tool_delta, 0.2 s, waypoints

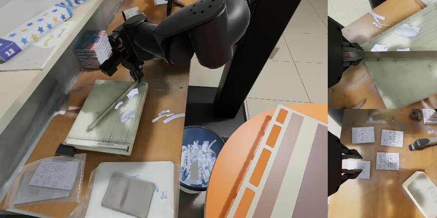R -3 523 1090, -12 99 -9, 14 11 98, 34. L -154 520 521, 6 100 1, -81 4 59, 17. Camera 620, -6 83 56, 100 7 0

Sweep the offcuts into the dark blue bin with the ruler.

R500500500501499500501 L508513498499500498495
